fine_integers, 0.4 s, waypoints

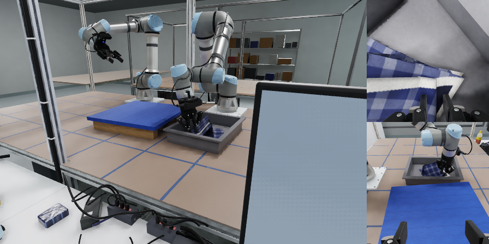R 460 -196 359, -1 84 -55, 100 1 0, 78. L 564 364 39, -6 23 -97, 77 -61 -19, 26. Camera 1451 774 411, -84 -44 -31, -46 89 0
46018,-19613,35873,-16154,-16221,-8704,7812,56382,36401,3886,-26266,-12492,-674,2560

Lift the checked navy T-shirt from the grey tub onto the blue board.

46113,-19611,35853,-16133,-16211,-8725,7837,56329,36447,3754,-26360,-12514,-670,2
